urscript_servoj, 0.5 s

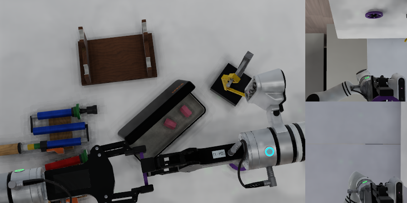R joints 13 112 -98 -56 -63 -88 154, 240 10 214, 0 100 -1, 0 -1 -100, 51. L joints -13 -106 104 54 55 88 118, 238 26 215, 2 -100 -5, 100 2 0, 51. Camera 152 22 924, 25 -4 -97, -16 -99 0
servoj([0.2325, 1.9521, -1.7085, -0.9831, -1.0995, -1.5348, 2.6834]) # right
rq_move(46) # right
servoj([-0.2202, -1.8474, 1.8086, 0.9437, 0.9526, 1.5343, 2.0657]) # left
rq_move(45) # left

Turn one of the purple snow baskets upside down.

rq_move(0) # right
servoj([-0.2194, -1.8474, 1.8113, 0.9452, 0.9529, 1.5346, 2.0657]) # left
rq_move(90) # left
